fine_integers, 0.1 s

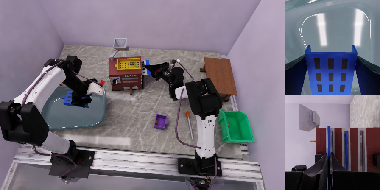R 488 -28 134, 70 71 0, 0 1 -100, 4. L 262 266 129, -2 -35 -94, -100 3 1, 74. Camera -104 -37 849, 49 3 -87, 7 -100 1
48821,-2804,13449,-14790,6080,-6043,403,26176,26624,12867,19898,-20508,3562,7372

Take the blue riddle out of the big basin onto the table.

48834,-2815,13451,-14790,6062,-6028,1772,26177,26625,12867,19906,-20490,3557,3265
